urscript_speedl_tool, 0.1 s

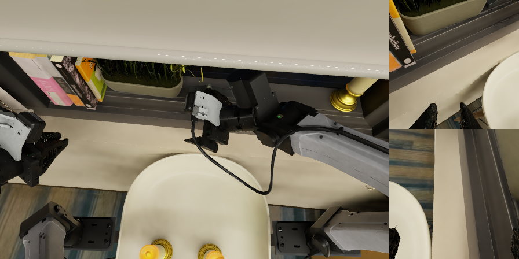R -5 553 273, -77 60 22, 15 -16 98, 93. L -279 480 195, 48 57 66, 81 0 -59, 22. Camera 708, 0 91 42, 100 0 0

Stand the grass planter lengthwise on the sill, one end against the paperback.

halt
